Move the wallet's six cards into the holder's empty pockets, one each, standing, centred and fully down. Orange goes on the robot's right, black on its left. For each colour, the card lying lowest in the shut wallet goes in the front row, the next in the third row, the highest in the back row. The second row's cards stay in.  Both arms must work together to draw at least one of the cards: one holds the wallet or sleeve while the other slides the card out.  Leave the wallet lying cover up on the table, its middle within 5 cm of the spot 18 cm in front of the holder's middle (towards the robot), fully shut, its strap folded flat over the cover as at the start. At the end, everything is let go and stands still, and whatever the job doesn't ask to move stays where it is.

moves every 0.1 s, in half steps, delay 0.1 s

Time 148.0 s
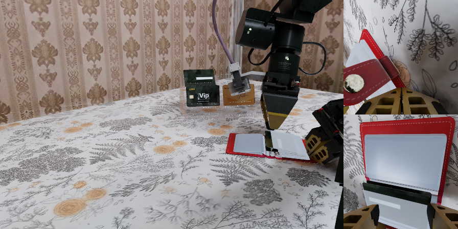C518 R547552381481593469525535590050 L560560366470577557534564432000

R485492489547506467533 L495516490492500500500
R491498489546506469521 L495518490492500500500
R503496497533508476511 L495516490492500500500
R513486504519508485500 L495518490492500500500
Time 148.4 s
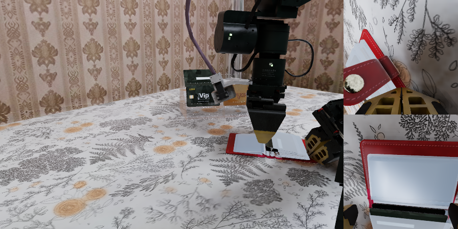C518 R540555377497600494525507596093 L560560366470577557534564432000

R517476508510508493500 L495516490492500500500
R509470503504506498500 L495516490492500500500
R501470499 L495518490492500500500
R500470497 L495518490492500500500
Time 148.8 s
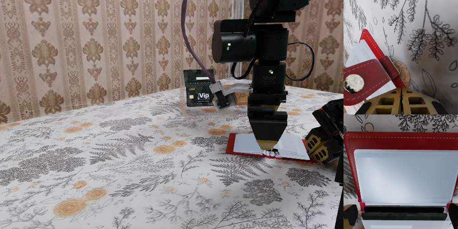C518 R542556377503600500526499597093 L560560366470577557534564432000

R497472497 L495518490492500500500
R496476496 L495516490492500500500
R494478497 L495516490492500500500
R494480497 L495518490492500500500
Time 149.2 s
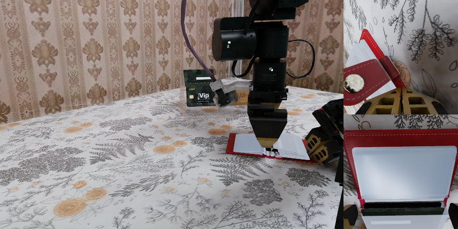C518 R542555378504600501528498596093 L560560366470577557534564432000

R496482499 L495516490492500500500
R497486497 L495518490492500500500
R497488497 L495516490492500500500
R499492499 L495518490492500500500
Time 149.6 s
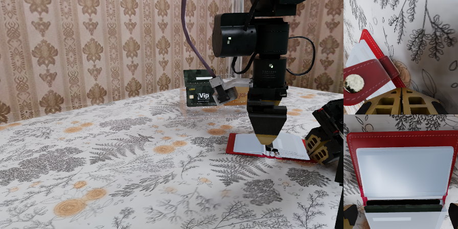C518 R542554377503600501529499596093 L560560366470577557534564432000

L495516490492500500500
L495516490492500500500
L495518490492500500500
L495518490492500500500
L495516490492500500500
L495516490492500500500
L497516489492500500500
L495516490492500500500
L495516490492500500500
L495516490492500500500
R503510500 L495516490492500500500
R504516501499502499500 L495516490492500500500
R504516501 L495516490492500500500
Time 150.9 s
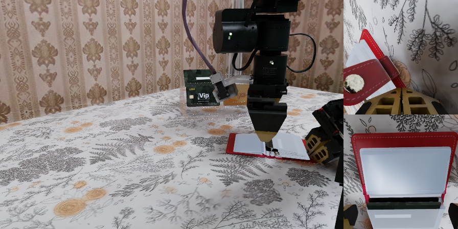C518 R542553377502600500529499596093 L560560366470577557534564432000

R503518500 L495518490492500500500
R499518499 L495516490492500500500
R499522499 L495516490492500500500
R496524499 L495518490492500500500
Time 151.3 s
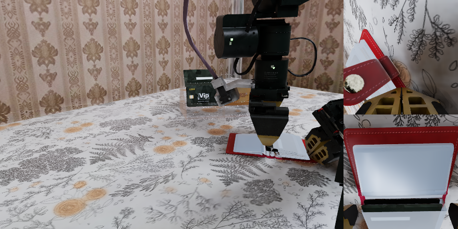C518 R543554378503600501529499596093 L560560366470577557534564432000

R496520499 L495516490492500500500
R497516497 L495516490492500500500
R497514497 L495518490492500500500
R499514499 L495516490492500500500
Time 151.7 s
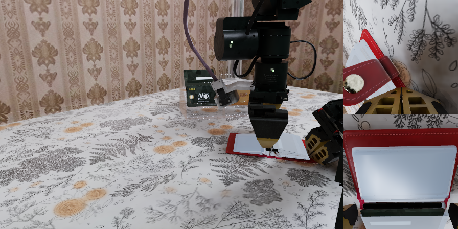C518 R542555378502600500529499596093 L560560366470577557534564432000

R500514500 L495516490492500500500
R500512500 L495518490492500500500
R501512499 L495516490492500500500
R500510497 L495516490492500500500
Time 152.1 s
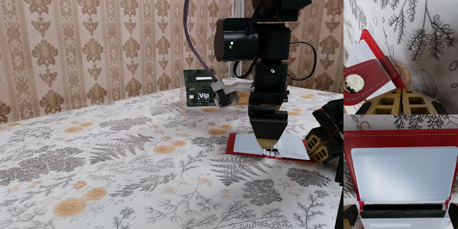C518 R542556378502600500529499596093 L560560366470577557534564432000

R500508497 L495516490492500500500
R501506499 L495516490492500500500
R503506500 L495518490492500500500
R503506500 L495516490492500500500
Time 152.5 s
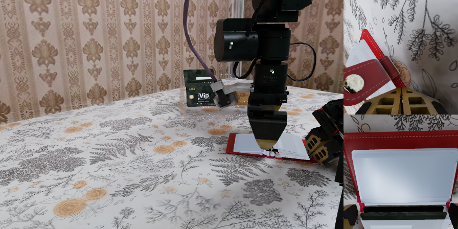C518 R542556377501600500529499596093 L560560366470577557534564432000

R503506500 L497516489492500500500
R503506500 L495516490492500500500
R503506500 L495516490492500500500
R501506499 L495518490492500500500
R500504500 L497518489492500500500
R500504500 L495516490492500500500
R500504500 L495516490492500500500
R500504500 L497518489492500500500
R500504500 L495516490492500500500
L495516490492500500500
L495518490492500500500
L495516490492500500500
L495516490492500500500
L495516490492500500500
L495516490492500500500
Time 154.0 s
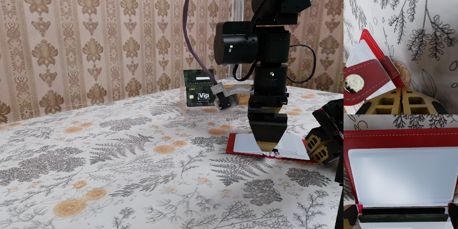C518 R542557377502600500529499596093 L560560366470577557534564432000

L495516490492500500500
R500498500500500500495 L495518490492500500500
R500498500500500500495 L495518490492500500500
R500498500500500500495 L497518489492500500500
L495516490492500500500
L495516490492500500500
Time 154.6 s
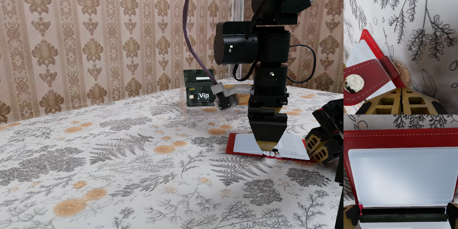C518 R542557377502600500529499596089 L560560366470577557534564432000

L495516490492500500500
L495516490492500500500
L495516490492500500500
R499498499500500500495 L495518490492500500500
R500498500500500500495 L497518489492500500500
R499498501501500501495 L495516490492500500500
R499498501501500501495 L495518490492500500500
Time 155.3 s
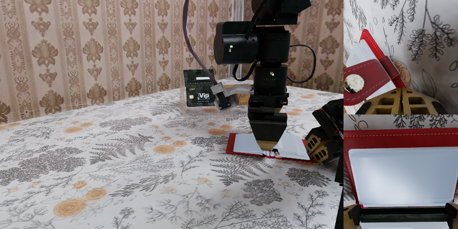C518 R542557377502600500529499596085 L560560366470576557534564432000

R500498500500500500495 L495516490492500500500
R499498501500500500495 L495516490492500500500
R499498501500500500508 L497518489492500500500
L495518490492500500500
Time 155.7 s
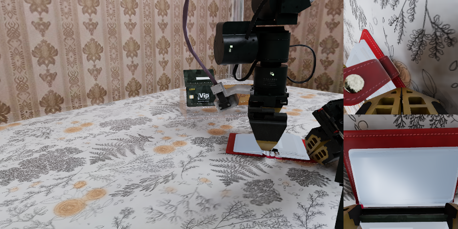C518 R542557377502600500529499596084 L560560366470576557534564432000

L495516490492500500500
L497516489492500500500
L495518490492500500500
L495518490492500500500
L497516489492500500500
L497516489492500500500
R493498502 L495518490492500500500
R486498503 L495516490492500500500
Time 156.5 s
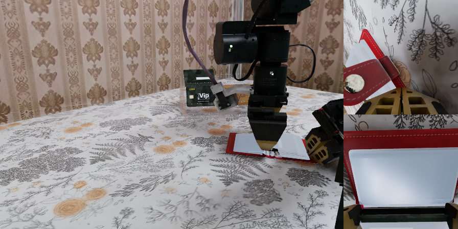C518 R542557377502600500529499596085 L560560366470576557534564432000

R486500503 L497516489492500500500
R482500505 L495518490492500500500
R482500508 L497518489492502500500
R481500509 L497518489490502499500
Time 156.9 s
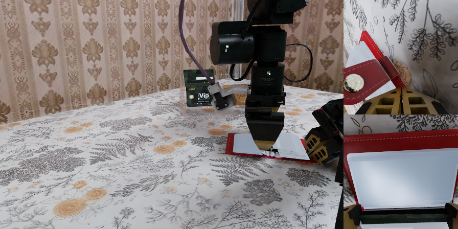C518 R541557377504600500529499596085 L560560366470576557534565432000

R478500509 L497518489490502499500
R476500511 L498518487490502499500
R479500511 L498518487490502499500
R485500508 L498518487490502499500
